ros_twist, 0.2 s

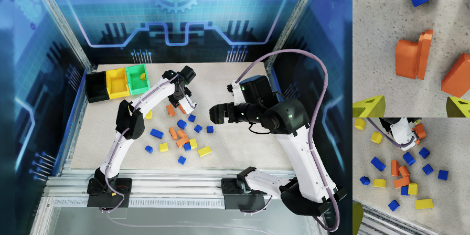R 194 -181 356, 50 37 -78, 31 -92 -24, 93. L 413 -24 106, 25 -10 -96, -60 77 -23, 49. Camera -159 -27 943, 49 3 -87, 1 -100 -3

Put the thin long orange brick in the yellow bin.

right_twist: {linear: {x: 0.000, y: 0.000, z: 0.000}, angular: {x: 0.00, y: 0.00, z: 0.00}}
right_gripper: {position: 0.093}
left_twist: {linear: {x: -0.055, y: -0.089, z: -0.097}, angular: {x: 0.01, y: 0.00, z: -0.11}}
left_gripper: {position: 0.050}
